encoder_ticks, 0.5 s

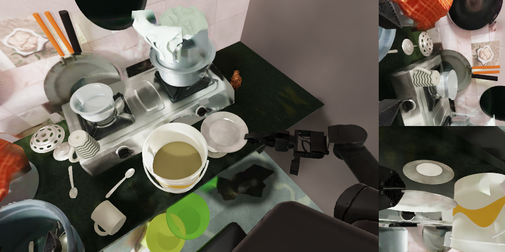R joints 28 -36 -36 -88 64 -65 -3, 356 -375 111, 75 57 -34, 27 21 94, 3. L joints 30 24 50 -153 43 54 -26, 393 333 317, 91 -31 -29, -33 -94 -5, 104. Camera 163 46 819, 45 -30 -84, -56 -83 0
2369,1635,1637,1052,2780,1308,2008,3,2387,2323,2615,304,2537,2659,1756,104

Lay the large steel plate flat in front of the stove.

2408,1663,1582,1095,2802,1333,1970,0,2285,2513,2478,505,2500,2612,1684,91
